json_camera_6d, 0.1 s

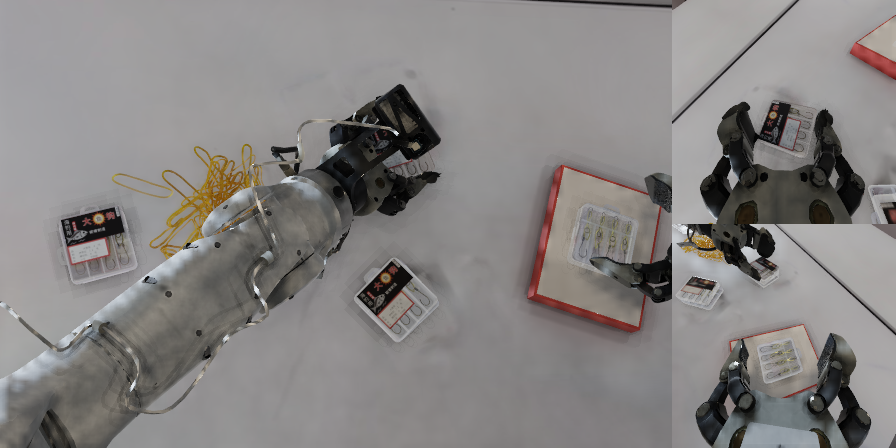R 302 -5 878, -76 -47 45, 58 -80 14, 101. L 76 -91 921, 59 -47 65, 60 80 3, 83. Camera 883, 14 -26 -95
{"right": {"position": [0.302, -0.005, 0.878], "rotation": [-0.295, -0.371, -0.880, 0.582, -0.801, 0.143], "gripper": 0.101}, "left": {"position": [0.076, -0.091, 0.921], "rotation": [0.540, -0.372, -0.755, 0.598, 0.801, 0.032], "gripper": 0.083}}

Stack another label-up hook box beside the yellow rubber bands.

{"right": {"position": [0.302, -0.005, 0.878], "rotation": [-0.295, -0.372, -0.880, 0.582, -0.801, 0.143], "gripper": 0.102}, "left": {"position": [0.076, -0.093, 0.917], "rotation": [0.543, -0.370, -0.754, 0.595, 0.803, 0.035], "gripper": 0.060}}
